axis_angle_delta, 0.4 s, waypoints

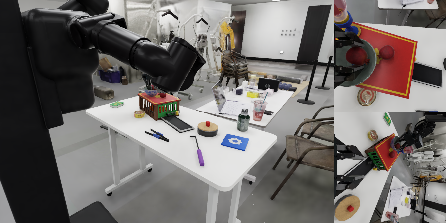R 411 -146 260, 71 49 -51, 57 -82 1, 38. L 601 189 178, 22 -22 -95, -97 -1 -22, 45. Camera -326 -869 542, 66 66 -36, 70 -71 0

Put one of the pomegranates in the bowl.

right position: 0.0 0.0 0.0; gripper: 3.9
left position: 0.0 -0.1 -1.4; rotation: 0.25 0.05 0.97 0.4; gripper: 0.0
